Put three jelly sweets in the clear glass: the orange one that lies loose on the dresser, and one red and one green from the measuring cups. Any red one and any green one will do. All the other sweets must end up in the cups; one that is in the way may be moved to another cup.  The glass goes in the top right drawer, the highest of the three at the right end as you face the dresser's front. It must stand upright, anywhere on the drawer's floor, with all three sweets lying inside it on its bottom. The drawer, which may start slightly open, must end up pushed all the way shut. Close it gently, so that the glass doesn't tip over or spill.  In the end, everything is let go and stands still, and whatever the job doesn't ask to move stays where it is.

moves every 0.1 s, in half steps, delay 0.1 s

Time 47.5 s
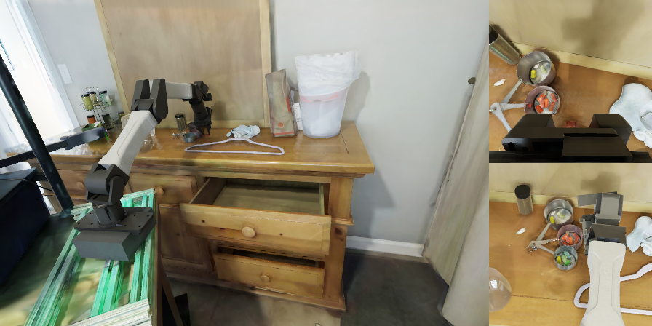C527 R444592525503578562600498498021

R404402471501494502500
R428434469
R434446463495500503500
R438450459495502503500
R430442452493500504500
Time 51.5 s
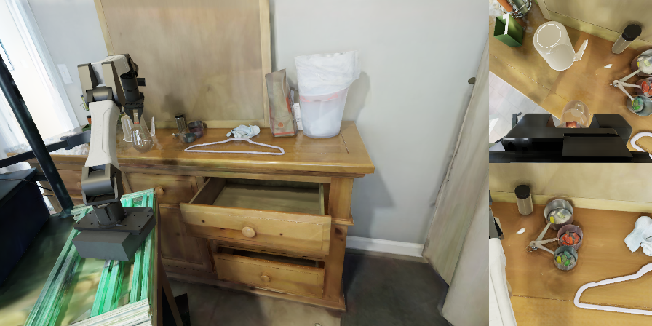C527 R375567502476589540596514525021

hold
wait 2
R503504501
R503510501499502498500
R503514501496502497500
R504516503
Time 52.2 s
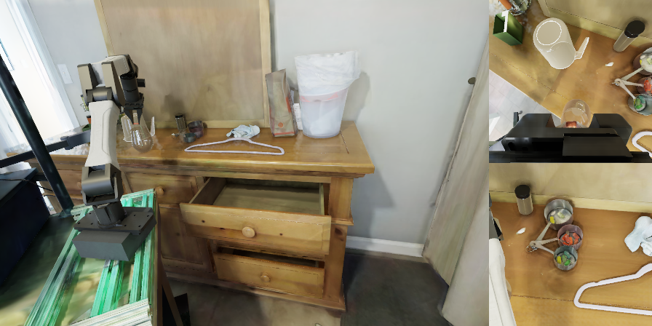C527 R375567501476589539596515525021

R505520502495500496500
R504520500495500496500
R506524499494500494500
R506524499494500494500
R506520499496500493500
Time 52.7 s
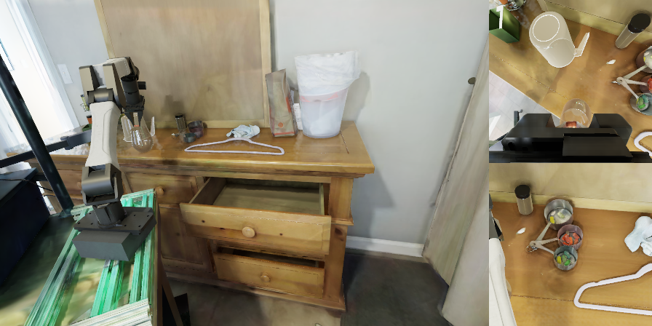C527 R375571501477590536596515524021

R507520501496500493500
R507520501495500491500
R508520502497502490500
R508520502498502492500
R509520500500502491500
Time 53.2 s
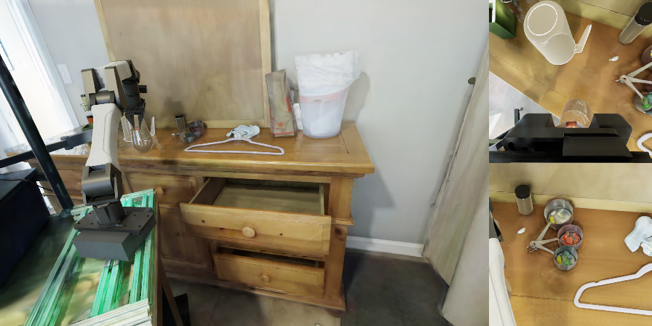C527 R375573501477592533596515524021

R509520500501502493500
R508522502501502493500
R506510510506502494500
R506500519509502495500
R505504518509502495500
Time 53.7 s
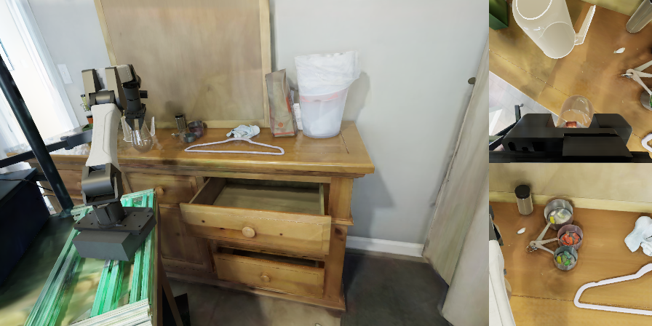C527 R375578498478593528596515524021

R505506518506502494500
R505510518506502494500
R504514516503502494500
R504516516503502494500
R504514516503502494500
R507510512503502494500
